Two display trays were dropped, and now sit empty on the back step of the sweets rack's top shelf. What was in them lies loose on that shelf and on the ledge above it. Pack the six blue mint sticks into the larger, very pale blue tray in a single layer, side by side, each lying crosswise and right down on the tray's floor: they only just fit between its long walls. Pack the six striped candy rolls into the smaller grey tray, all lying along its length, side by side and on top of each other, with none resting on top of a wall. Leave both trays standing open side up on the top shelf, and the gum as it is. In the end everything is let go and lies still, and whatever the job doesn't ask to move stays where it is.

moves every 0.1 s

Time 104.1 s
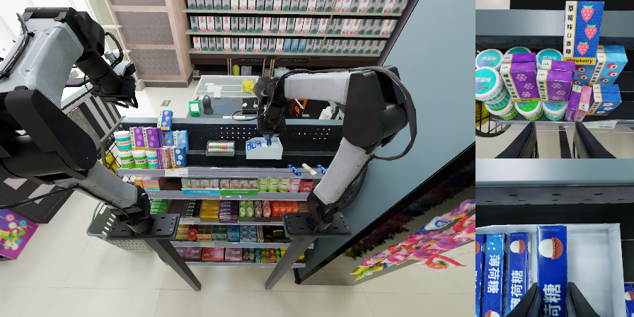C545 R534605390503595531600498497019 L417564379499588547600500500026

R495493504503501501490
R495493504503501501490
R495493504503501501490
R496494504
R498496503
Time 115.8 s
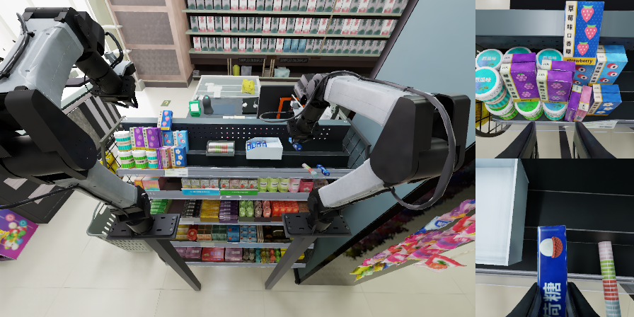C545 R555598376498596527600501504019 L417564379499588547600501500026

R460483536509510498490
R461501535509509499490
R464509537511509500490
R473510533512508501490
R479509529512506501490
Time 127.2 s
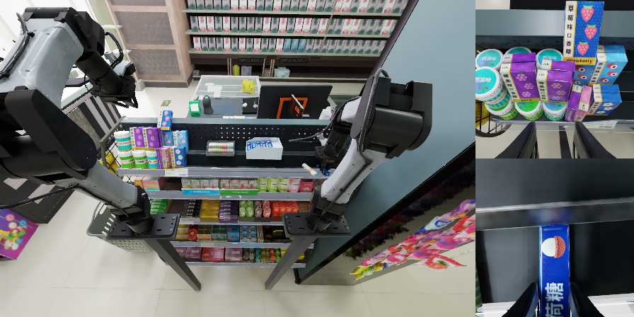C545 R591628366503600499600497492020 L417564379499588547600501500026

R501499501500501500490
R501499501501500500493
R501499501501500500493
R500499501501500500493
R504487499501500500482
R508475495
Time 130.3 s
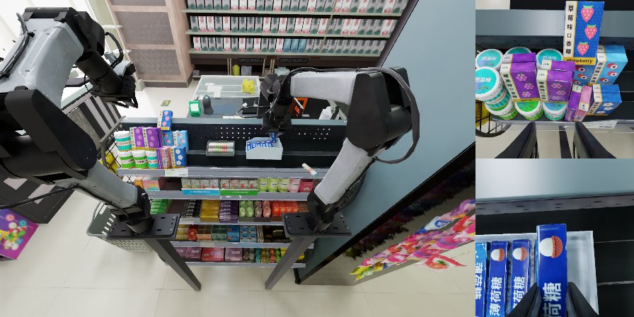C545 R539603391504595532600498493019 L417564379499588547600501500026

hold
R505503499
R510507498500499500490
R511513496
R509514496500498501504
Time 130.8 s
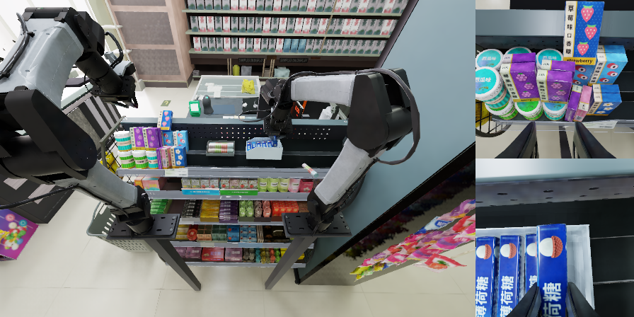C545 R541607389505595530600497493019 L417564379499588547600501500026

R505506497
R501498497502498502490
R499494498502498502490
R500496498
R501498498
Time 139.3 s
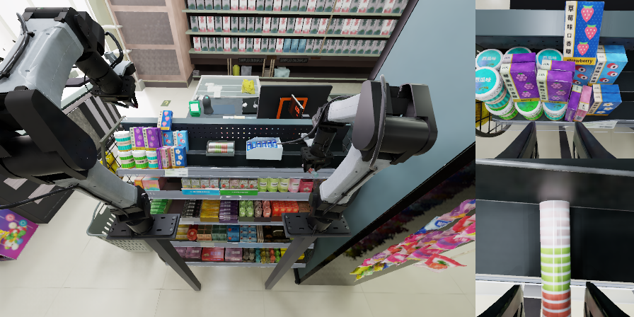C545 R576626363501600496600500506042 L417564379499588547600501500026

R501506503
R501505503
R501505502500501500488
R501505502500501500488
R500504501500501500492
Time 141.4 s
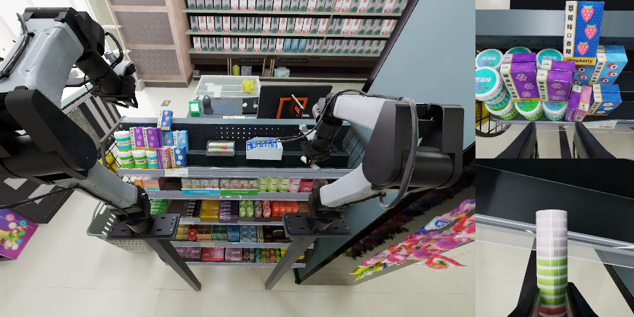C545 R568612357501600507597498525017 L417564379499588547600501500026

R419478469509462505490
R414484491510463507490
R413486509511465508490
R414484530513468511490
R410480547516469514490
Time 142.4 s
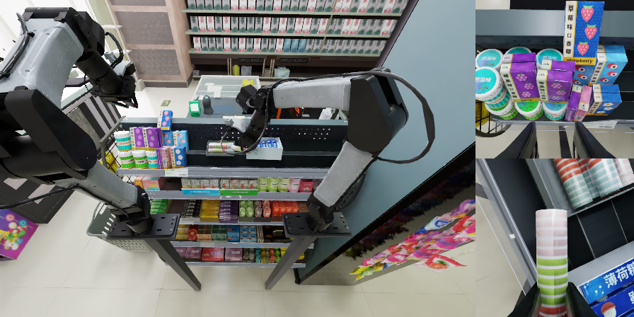C545 R505607375471595514538498593017 L417564379499588547600501500026

R413476548512464520490
R422469535510469517490
R430462525508474515490
R458482512506481512490
R485508501504487508490
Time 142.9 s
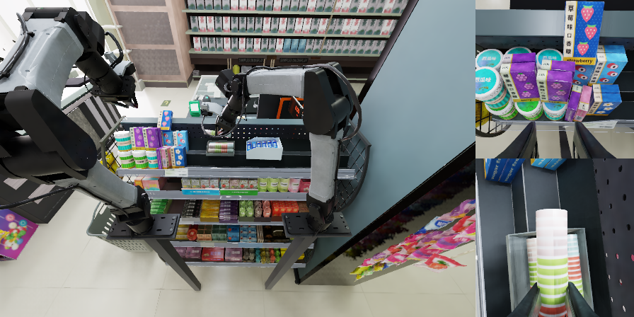C545 R482602388453588510510494599017 L417564379499588547600501500026

R503521495501492504490
R503515497502494504490
R495493506505496507490
R491485508506497508490
R491484505505497507490
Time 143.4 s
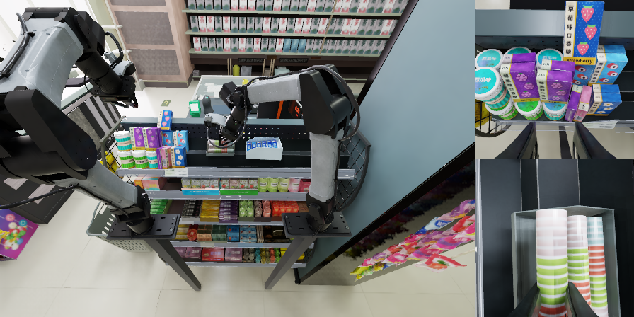C545 R485610386454589506506496600017 L417564379499588547600501500026

R492485504504497507490
R492485503504497506490
R493486503504498506490
R494487503504498505490
R496488502503499504490
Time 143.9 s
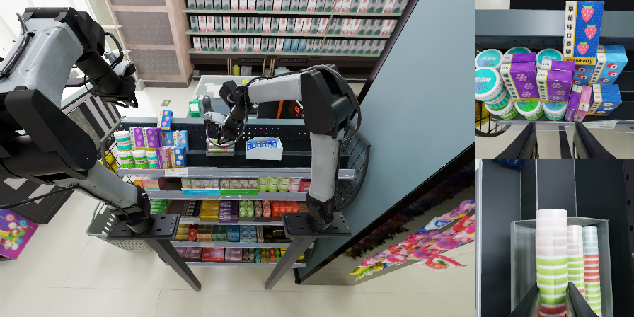C545 R483608387451587507504494600017 L417564379499588547600501500026

R498491501502499503490
R499496501
hold
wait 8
R500509500
R501516500500500501490
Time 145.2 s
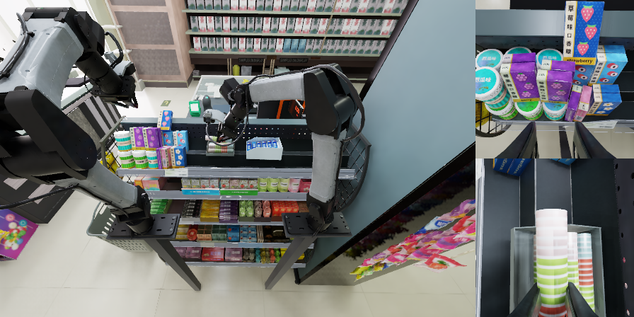C545 R482607387449585508503493600017 L417564379499588547600501500026

R502520500
R503519500
R502511503
R502508503
R502507502
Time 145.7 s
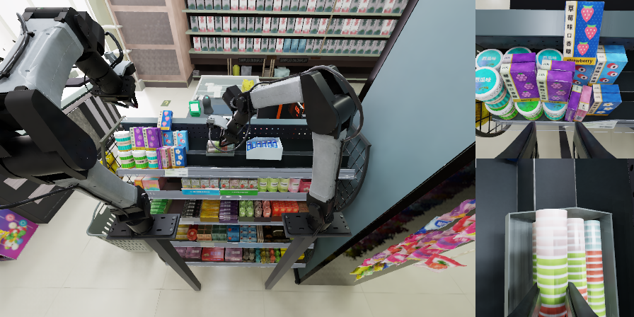C545 R484613387449585508504493600017 L417564379499588547600501500026

R501507501
R500505500
R500504500
R501503499
R501503499
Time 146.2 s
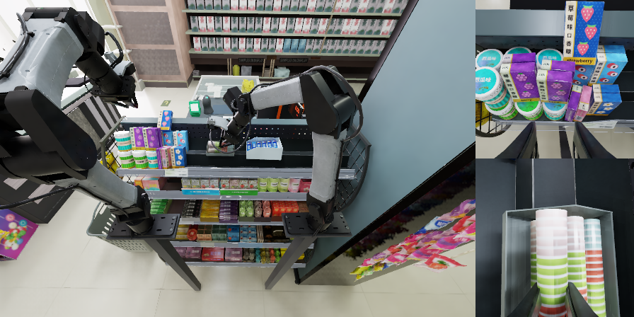C545 R485614387448585508504492600017 L417564379499588547600501500026

R501503499500499500514
R501502499500500500509
R501502499499500500507
hold
hold
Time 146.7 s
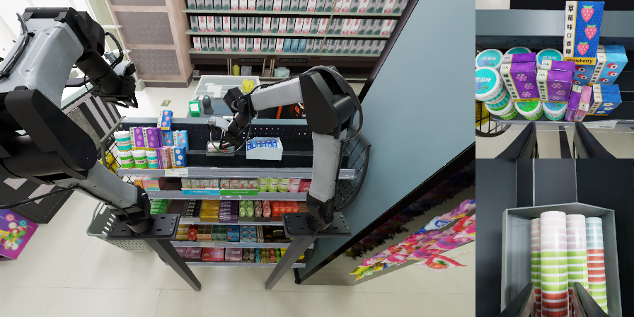C545 R485614387448585508503493600026 L417564379499588547600501500026

hold
R500491499
R500481499
R504471497499509499500
R507461497500519500500
R516455493500537500500
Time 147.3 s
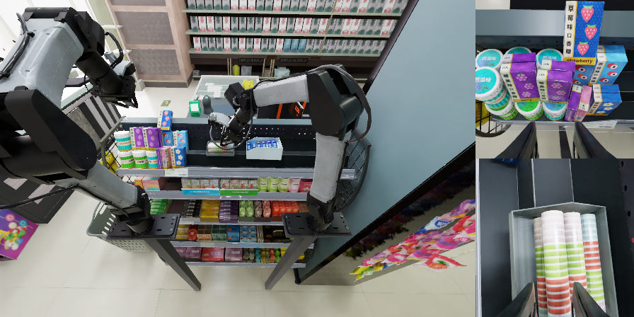C545 R487607386448585512513494599026 L417564379499588547600501500026

R524455491499551500500
R531461486496562499500
R535465489495569499500
R539468493494573499500
R543467493495574500500
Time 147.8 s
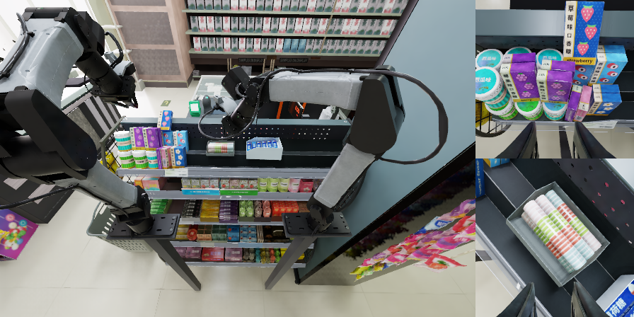C545 R494592378466586537572499570026 L417564379499588547600501500026

R544461495498572500500
R545457494501568501500
R544461493502555500500
R542470493502543498500
R533485496502528496500
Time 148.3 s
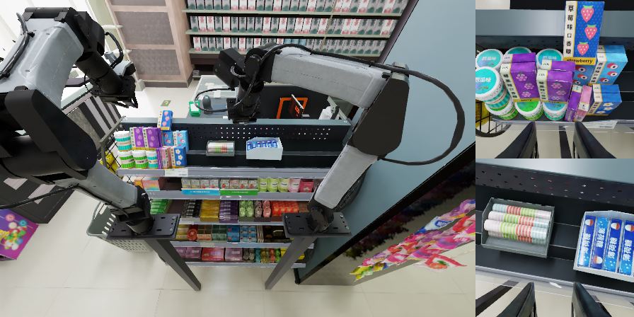C545 R505578375491587548599504512026 L417564379499588547600501500026

R522492499503517495500
R514495501504510495500
R508494503504506496500
R505493504505504497500
R504493505505503497500
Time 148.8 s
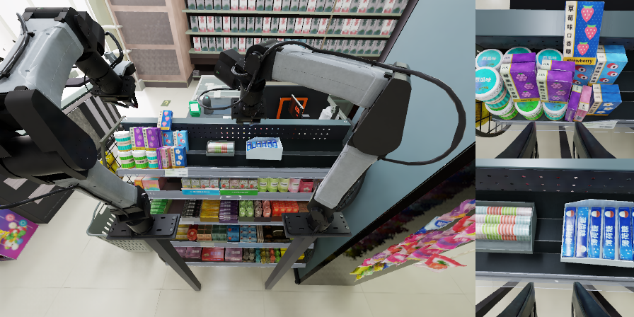C545 R509577374498588548600501502026 L417564379499588547600501500026

R503494505505503497500
R502496504503502498500
R501499503
R501501502
hold
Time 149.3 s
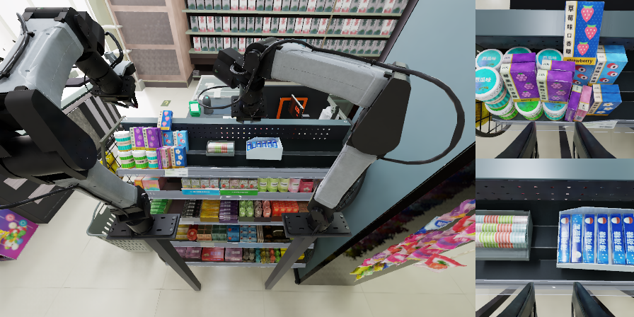C545 R510576375501586551600499500026 L417564379499588547600501500026

hold
hold
hold
hold
hold
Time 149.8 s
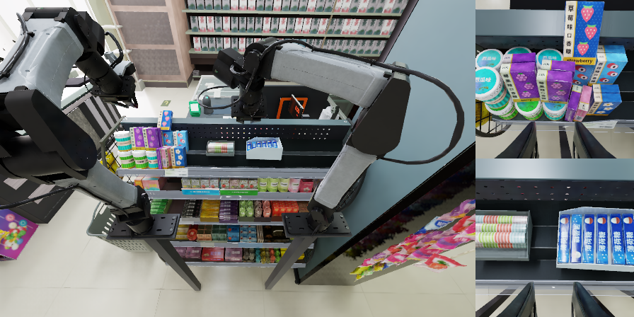C545 R510576375501586551600499500026 L417564379499588547600501500026

hold
hold
hold
hold
hold
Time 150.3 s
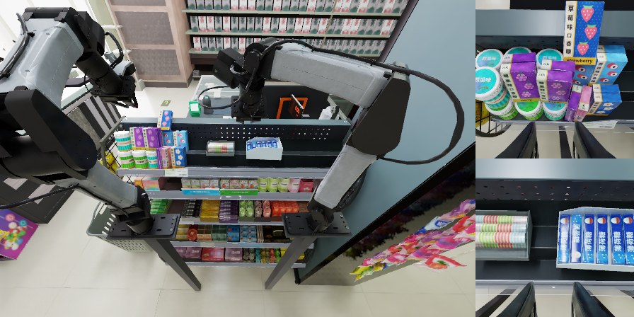C545 R510576375501586551600499500026 L417564379499588547600501500026

hold
hold
hold
hold
hold
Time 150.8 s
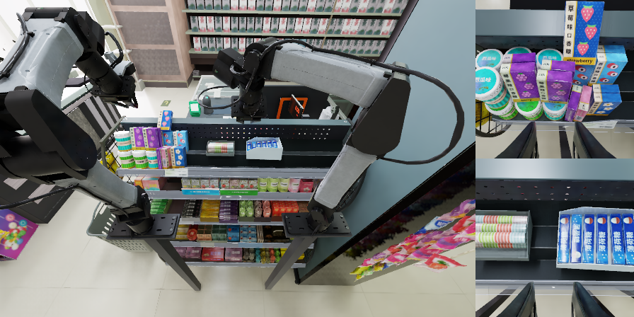C545 R510576375501586551600499500026 L417564379499588547600501500026

done
